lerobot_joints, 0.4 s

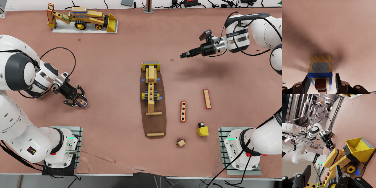R joints 10 31 -3 -119 82 92 -80, 475 -193 181, -22 97 -12, 35 -4 -94, 53. L joints -36 19 37 -154 -53 119 -2, 235 429 21, -43 -56 -71, 80 -60 0, 53. Camera -49 27 1057, 31 3 -95, 0 -100 -3
{"right_j1.pos": 10.2, "right_j2.pos": 31.0, "right_j3.pos": -3.4, "right_j4.pos": -118.6, "right_j5.pos": 82.3, "right_j6.pos": 91.9, "right_j7.pos": -80.2, "right_grip.pos": 60, "left_j1.pos": -35.8, "left_j2.pos": 19.3, "left_j3.pos": 37.2, "left_j4.pos": -154.1, "left_j5.pos": -53.2, "left_j6.pos": 119.1, "left_j7.pos": -2.2, "left_grip.pos": 60}

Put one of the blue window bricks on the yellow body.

{"right_j1.pos": 10.2, "right_j2.pos": 31.0, "right_j3.pos": -3.4, "right_j4.pos": -118.6, "right_j5.pos": 82.3, "right_j6.pos": 91.9, "right_j7.pos": -80.2, "right_grip.pos": 59, "left_j1.pos": -35.8, "left_j2.pos": 18.7, "left_j3.pos": 37.6, "left_j4.pos": -154.5, "left_j5.pos": -53.0, "left_j6.pos": 119.2, "left_j7.pos": -2.4, "left_grip.pos": 61}
